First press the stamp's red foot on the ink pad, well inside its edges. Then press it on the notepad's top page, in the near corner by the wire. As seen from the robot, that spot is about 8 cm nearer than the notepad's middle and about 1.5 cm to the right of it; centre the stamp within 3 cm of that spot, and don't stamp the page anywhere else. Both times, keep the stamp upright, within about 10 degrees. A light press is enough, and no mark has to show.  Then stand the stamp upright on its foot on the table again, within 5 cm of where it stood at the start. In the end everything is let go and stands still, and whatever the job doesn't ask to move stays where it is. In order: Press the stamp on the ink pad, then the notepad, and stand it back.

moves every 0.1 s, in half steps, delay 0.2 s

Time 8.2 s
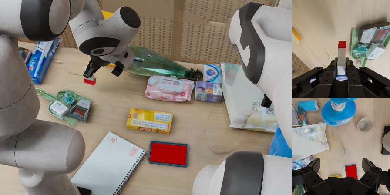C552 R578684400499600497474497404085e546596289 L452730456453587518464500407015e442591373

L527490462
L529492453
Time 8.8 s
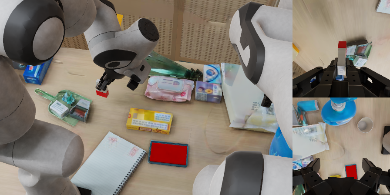C552 R578684400499600497474497404085e546596289 L464726441453586519463500407015e443590362

L545488437
L531488453
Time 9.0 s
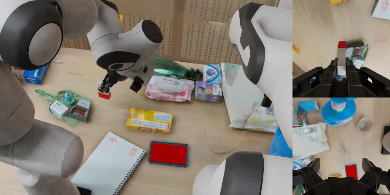C552 R578684400499600497474497404085e546596289 L466726438453587517465500406015e443589359

L526490460
L532492457
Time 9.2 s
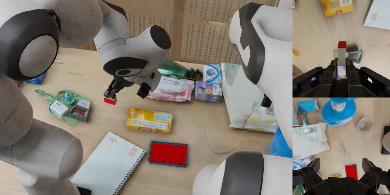C552 R578684400499600497474497404085e546596289 L471724432453586518464500407015e442589356

L548488440
L532490457
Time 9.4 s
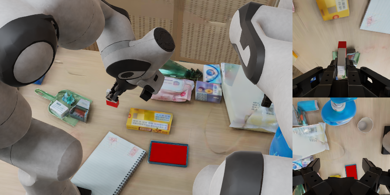C552 R578684400499600497474497404085e546596289 L474724428453587517465500406015e442589354

L527492464
L534494460
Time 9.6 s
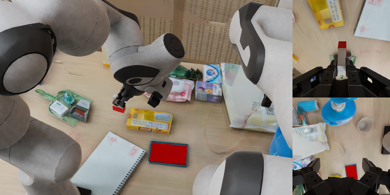C552 R578684400499600497474497404085e546596289 L479723423453586518464500407015e442589352

L552490444
L536490458
